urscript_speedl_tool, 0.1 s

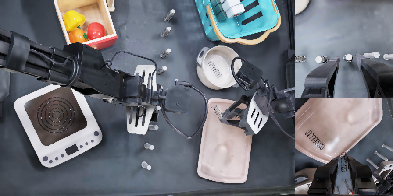R 355 657 26, -44 89 -14, -65 -43 -63, 14. L 173 662 49, 59 80 -9, -14 -1 -99, 27. Camera 715, 22 97 10, 98 -22 0

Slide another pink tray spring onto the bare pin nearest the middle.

speedl(in_tool([-0.043, -0.005, -0.002, -0.24, -0.18, -0.69]), a=5) # right
rq_move(255) # right
speedl(in_tool([0.120, -0.026, -0.066, 0.01, 0.39, -0.02]), a=5) # left
rq_move(140) # left
